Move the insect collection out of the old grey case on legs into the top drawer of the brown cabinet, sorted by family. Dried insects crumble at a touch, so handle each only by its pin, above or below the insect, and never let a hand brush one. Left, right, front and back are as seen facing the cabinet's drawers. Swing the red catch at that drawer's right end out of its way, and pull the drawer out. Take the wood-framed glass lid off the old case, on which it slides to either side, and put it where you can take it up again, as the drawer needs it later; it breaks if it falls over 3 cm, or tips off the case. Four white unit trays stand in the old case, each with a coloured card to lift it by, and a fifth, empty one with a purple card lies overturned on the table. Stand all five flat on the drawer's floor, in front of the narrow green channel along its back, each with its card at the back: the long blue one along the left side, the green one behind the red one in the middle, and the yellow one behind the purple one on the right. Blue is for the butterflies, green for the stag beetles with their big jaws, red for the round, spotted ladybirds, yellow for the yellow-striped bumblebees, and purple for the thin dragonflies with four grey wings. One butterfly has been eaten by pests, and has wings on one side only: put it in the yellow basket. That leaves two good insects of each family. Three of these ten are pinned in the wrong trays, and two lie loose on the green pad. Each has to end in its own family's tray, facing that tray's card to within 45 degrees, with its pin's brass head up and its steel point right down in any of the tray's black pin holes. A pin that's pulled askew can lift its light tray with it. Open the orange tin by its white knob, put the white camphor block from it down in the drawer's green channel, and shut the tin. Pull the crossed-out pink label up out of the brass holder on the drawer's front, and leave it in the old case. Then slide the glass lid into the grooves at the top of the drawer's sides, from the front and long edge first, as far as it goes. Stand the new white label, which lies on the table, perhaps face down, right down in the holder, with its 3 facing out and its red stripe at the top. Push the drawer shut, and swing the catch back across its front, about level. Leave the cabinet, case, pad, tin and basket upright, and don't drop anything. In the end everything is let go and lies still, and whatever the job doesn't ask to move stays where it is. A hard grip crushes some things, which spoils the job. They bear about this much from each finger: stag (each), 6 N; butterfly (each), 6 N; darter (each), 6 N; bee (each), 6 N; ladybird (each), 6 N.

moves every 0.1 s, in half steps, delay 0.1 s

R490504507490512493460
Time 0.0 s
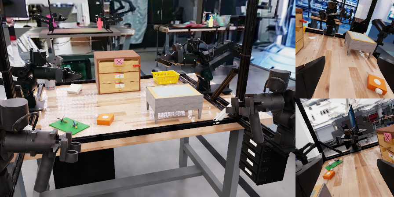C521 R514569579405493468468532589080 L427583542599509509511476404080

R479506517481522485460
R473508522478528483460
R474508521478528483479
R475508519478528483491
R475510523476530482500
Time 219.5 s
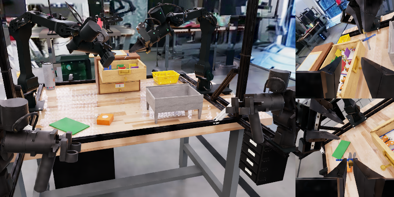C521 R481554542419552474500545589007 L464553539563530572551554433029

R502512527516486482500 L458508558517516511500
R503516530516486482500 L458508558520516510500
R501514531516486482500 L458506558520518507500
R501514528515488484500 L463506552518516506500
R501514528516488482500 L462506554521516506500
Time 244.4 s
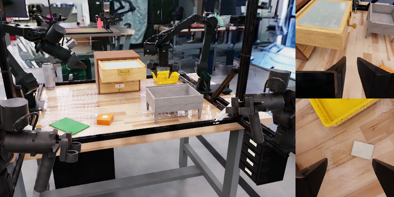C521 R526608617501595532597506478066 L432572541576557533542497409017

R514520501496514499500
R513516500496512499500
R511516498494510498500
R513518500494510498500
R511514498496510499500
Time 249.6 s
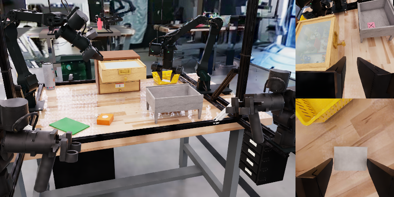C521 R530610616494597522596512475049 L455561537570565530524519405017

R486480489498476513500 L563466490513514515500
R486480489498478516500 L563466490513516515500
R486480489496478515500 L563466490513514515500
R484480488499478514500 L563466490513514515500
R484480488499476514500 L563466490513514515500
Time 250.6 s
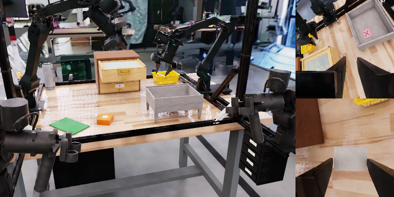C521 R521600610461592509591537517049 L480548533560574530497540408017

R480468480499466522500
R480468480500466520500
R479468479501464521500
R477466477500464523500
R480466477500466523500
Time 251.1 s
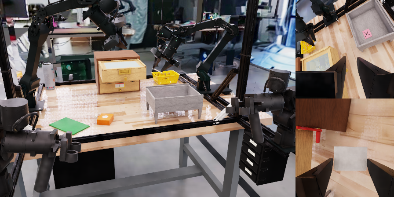C521 R515592605444583494574553541049 L480548533561574530497540408017

R480466477500466523500
R480466477501466521500
R480464477502466524500
R481464478502466524500
R481466478501466521500
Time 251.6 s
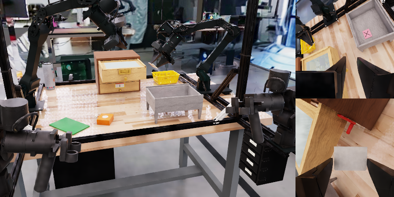C521 R509584600434571476548565560049 L480548533561574530497540408017

R483466477503466522500
R484466475503466522500
R483466477503466522500
R483466477503466522500
R485468473503466522500
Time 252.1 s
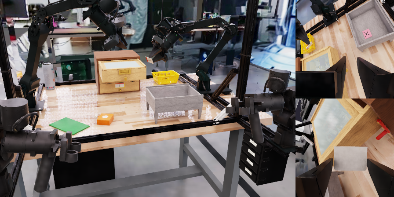C521 R503575594431558456515570570049 L480548533561574530497540408017

R485468473503466522500
R485468473505466524500
R483470472505468524500
R485472471505468524500
R485474466503466522500
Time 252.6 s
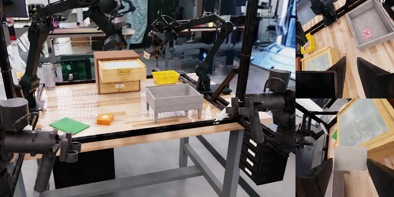C521 R498567587436547439481567572049 L480548533561574530497539408017

R487474465505466524500
R485474463503466525500
R485480463503468525500
R485482461503468525500
R483482459505468524500
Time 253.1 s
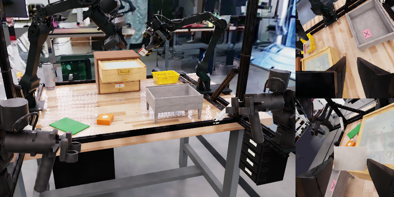C521 R494561578448537423448558563049 L480548533561574530497539408017

R484484458505468524500
R484486455502468527500
R485488453502470527500
R485490451502470527500
R484490448502470527500
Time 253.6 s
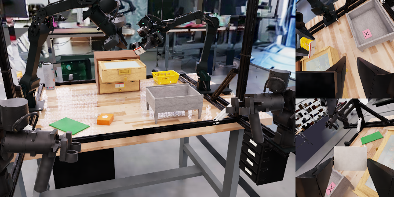C521 R490558566463529412422542546049 L480548533561574530497539408017

R486492446501470528500
R486492446499470527500
R487496445499470527500
R488498443498470529500
R490500444497474528500
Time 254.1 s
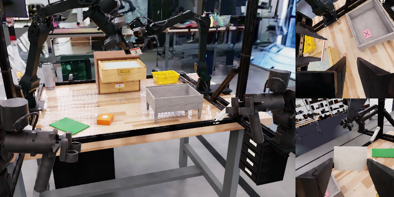C521 R486556551481523404405521524049 L480548533561574530497539408017

R491500453497478523500
R493502462497482518500
R499500479499490512500
R498500483498492509500
R496498482498492509500
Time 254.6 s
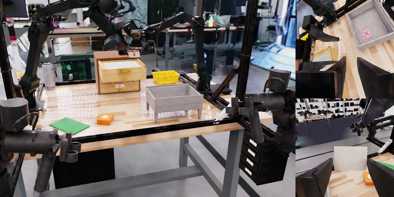C521 R485556541493519402400505508049 L480548533561574530497539408017

R496500482498492509500
R498500483500494507500
R500500487500494507500
R498500489498494506500
R497500490499496504500
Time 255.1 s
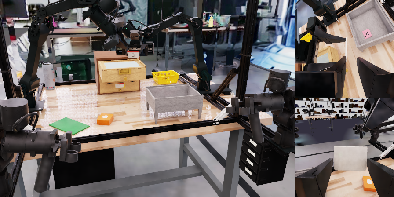C521 R484556537498518402400499502049 L480548533561574530497539408017

R497500490500496503500
R499500492499496504500
R499500494
hold
hold
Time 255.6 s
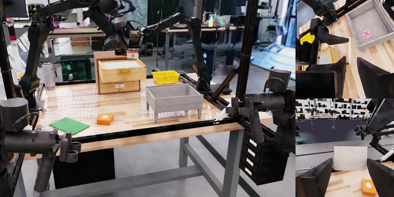C521 R484556535500517401400496499049 L480548533561574530497539408017

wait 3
L510506503
L519514505
L516512505
L514512505
L511510506
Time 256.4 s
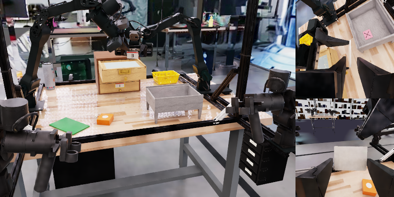C521 R484556535500517401400496499049 L483550533560574530498539408017

L512514504
L506510502
L506506502
L506506502
L508506503
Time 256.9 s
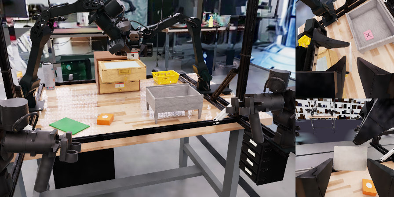C521 R484556535500517401400496499049 L485553534561574530498539408017

L506508502
L506510502
L504508501
L503502500498500499483
L502500501500500500483
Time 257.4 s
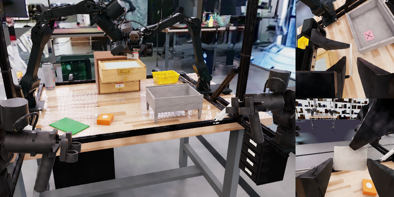C521 R484556535500517401400496499049 L486554535561574530498539408012

L500500500500500500493
hold
hold
hold
hold
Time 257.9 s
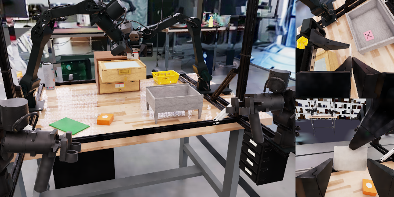C521 R484556535500517401400496499049 L486554535561574530498539408002

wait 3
R500498500502498501520
R500502500500500500520
R500500500499500502514
hold
hold
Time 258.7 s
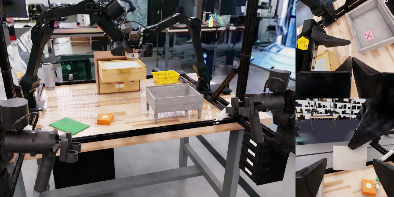C521 R484556535500517401400496499068 L486554535561574530498539408002

hold
hold
R501494528
R501490558
R506492562501508498500
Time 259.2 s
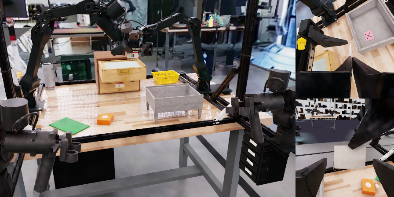C521 R484555539500517401400495499068 L486554535561574530498539408002

R512500550504514498500
R520510530506528492461 L490516523488492503499
R525516519507536490461 L479532547474484505499
R527516513508540489472 L474540561468478506499
R531516516510540490491 L475538559468478506499
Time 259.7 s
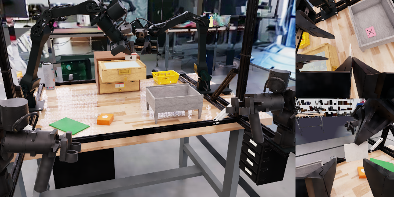C521 R488556549481522404402500519034 L483558541557578526504529404002

R529516517509540492500 L476536557468478506499
R528516516507540490500 L475538556468478506499
R529516515508540489500 L473538555468478506499
R529516517508542489500 L474538558468478506499
R529516517507540490500 L485524533481488505499
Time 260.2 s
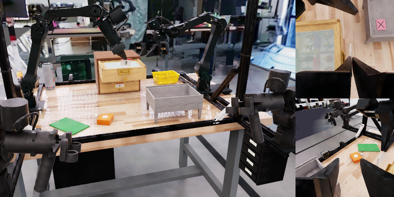C521 R497561554450534420416505555029 L476569558548587512525500403002

R529518517507540490500 L494506511493496502499
R531518519508540489500
R532518517508540489500
R531516519507540490500
R531516519507542490500
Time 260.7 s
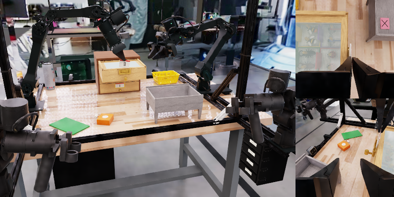C521 R504564558431543441437506578029 L475570559547588510527497404002

R530516520508542489500
R533518520508540489500
R530516520507538490500
R526512515506532492500
R520508513505526494500
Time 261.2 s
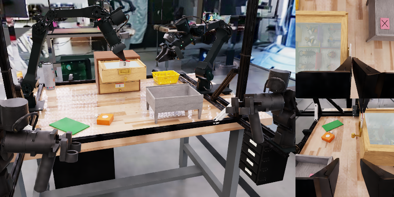C521 R512568562420552470467503594029 L475570559547588510527497404002

R511504506502514497500
R508504506502512497500
R508504506502512497500
R511504506502512497500
R509504504501510498500
